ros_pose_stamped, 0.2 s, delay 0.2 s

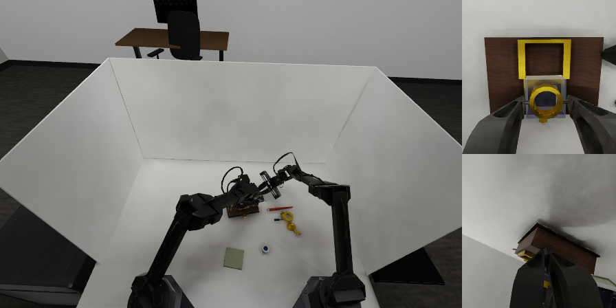R 474 -95 47, -14 72 -69, -79 -49 -35, 0. L 398 -27 59, 25 8 -96, 19 -98 -3, 51. Camera -114 69 943, 70 -3 -72, -1 -100 3
right_pose: {position: {x: 0.4740, y: -0.0948, z: 0.0469}, orientation: {x: -0.832, y: 0.388, z: 0.233, w: 0.321}}
right_gripper: {position: 0.0000}
left_pose: {position: {x: 0.3977, y: -0.0275, z: 0.0593}, orientation: {x: -0.986, y: -0.095, z: -0.131, w: 0.028}}
left_gripper: {position: 0.0511}

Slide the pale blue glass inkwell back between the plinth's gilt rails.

right_pose: {position: {x: 0.4724, y: -0.0894, z: 0.0477}, orientation: {x: -0.836, y: 0.380, z: 0.234, w: 0.320}}
left_pose: {position: {x: 0.3690, y: -0.0309, z: 0.0674}, orientation: {x: -0.986, y: -0.099, z: -0.136, w: 0.015}}
left_gripper: {position: 0.0503}
